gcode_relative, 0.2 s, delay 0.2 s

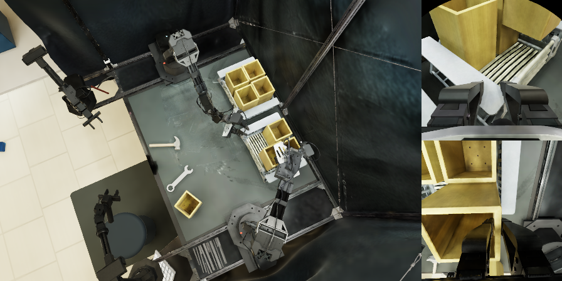R 214 -263 206, 2 1 -100, 1 -100 -1, 7. L 175 -49 98, 61 -66 -44, -73 -68 0, 20. Camera -143 -323 1426, 10 22 -97, 91 -41 0

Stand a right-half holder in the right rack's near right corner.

T1 G91 G1 X0.8 Y-0.1 Z-5.0 A0.0 B0.0 C0.0 S0.0
T2 G91 G1 X0.5 Y0.0 Z0.0 A0.0 B0.0 C0.2 S19.6
